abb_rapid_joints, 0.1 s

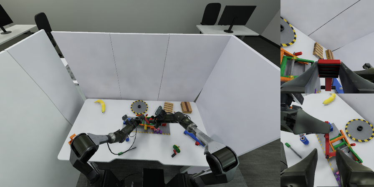R joints 26 91 -63 52 40 -71, 323 -37 231, 30 70 -65, 90 -44 -6, 34. L joints -38 94 -36 -3 -44 -54, 353 35 209, 78 -59 -20, -18 -53 83, 38. Camera -95 19 944, 68 4 -73, 5 -100 0
T_ROB_R: MoveAbsJ [25.6,91.4,-63.2,52.0,39.5,-71.4], vmax, fine, tool0;
T_ROB_R: g_MoveTo 33.7;
T_ROB_L: MoveAbsJ [-38.1,94.1,-36.2,-2.6,-43.8,-54.4], vmax, fine, tool0;
T_ROB_L: g_MoveTo 37.7;

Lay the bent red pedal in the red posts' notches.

T_ROB_R: MoveAbsJ [22.5,90.6,-61.6,50.7,39.1,-73.4], vmax, fine, tool0;
T_ROB_R: g_MoveTo 63.0;
T_ROB_L: MoveAbsJ [-38.3,92.9,-43.0,-7.6,-38.7,-43.7], vmax, fine, tool0;
T_ROB_L: g_MoveTo 26.6;
